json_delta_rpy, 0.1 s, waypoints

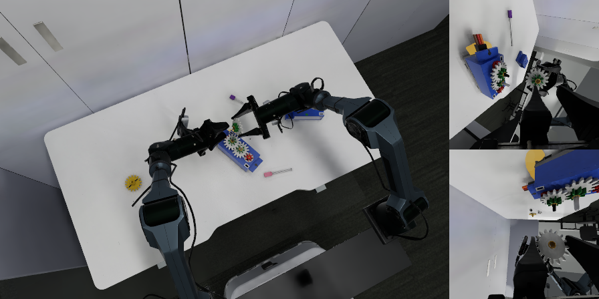R 434 -30 171, 10 89 -45, -99 7 -9, 58. L 432 28 200, 6 -93 -37, 30 -33 89, 38. Camera 132 192 1229, 23 -13 -96, -43 -90 2

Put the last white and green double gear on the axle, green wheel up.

{"right": {"position": {"x": 0.8, "y": 0.4, "z": 5.8}, "rotation": {"roll": 1.8, "pitch": 0.8, "yaw": -0.1}, "grip": 0.44}, "left": {"position": {"x": 0.4, "y": 0.1, "z": 0.0}, "rotation": {"roll": -0.2, "pitch": 0.1, "yaw": -0.1}}}
